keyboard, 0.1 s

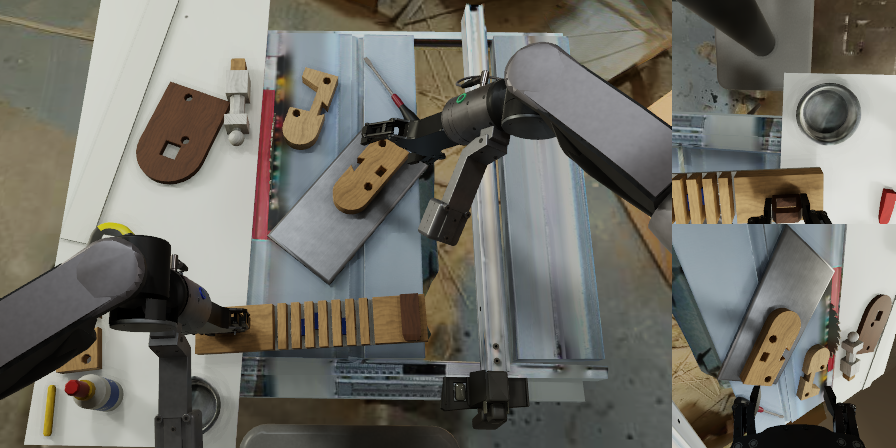R 76 793 382, -48 85 21, -85 -51 14, 69. L -144 839 147, 13 99 4, -99 13 -3, 32. Camera 909, 0 95 33, 100 0 0

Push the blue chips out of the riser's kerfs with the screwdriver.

R> d5 f6 w7 i2 q2 l2 L> a2 f8 s2 k1 j3 x32
